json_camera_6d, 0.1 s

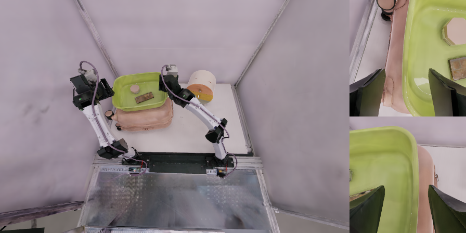R -60 -214 807, -27 -68 68, 95 -10 28, 56. L -404 -145 756, -10 -46 88, 95 -32 -5, 55. Camera 969, 0 -49 -87
{"right": {"position": [-0.060, -0.214, 0.807], "rotation": [0.127, -0.724, -0.678, 0.955, -0.095, 0.281], "gripper": 0.056}, "left": {"position": [-0.404, -0.145, 0.756], "rotation": [-0.304, -0.830, -0.468, 0.947, -0.316, -0.054], "gripper": 0.055}}

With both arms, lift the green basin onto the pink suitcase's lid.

{"right": {"position": [-0.033, -0.210, 0.786], "rotation": [0.145, -0.711, -0.688, 0.967, -0.046, 0.252], "gripper": 0.056}, "left": {"position": [-0.386, -0.135, 0.741], "rotation": [-0.289, -0.849, -0.443, 0.957, -0.271, -0.105], "gripper": 0.056}}
